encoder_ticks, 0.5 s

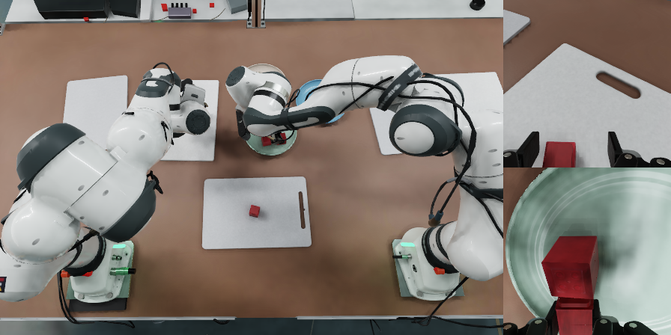R joints 32 52 27 -81 -31 101 -31, 406 -74 34, -9 -42 -90, 98 13 -16, 32. L joints -94 40 60 -135 46 168 -122, 525 297 73, 60 35 -72, 52 -85 3, 67. Camera -92 26 1038, 36 1 -93, -1 -100 -1
2411,2639,2360,1126,1698,3195,1696,32,977,2503,2725,512,2572,3957,664,67

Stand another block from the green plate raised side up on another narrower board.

2229,2439,2431,876,1757,3345,1596,0,793,2276,2818,482,2599,3768,748,55
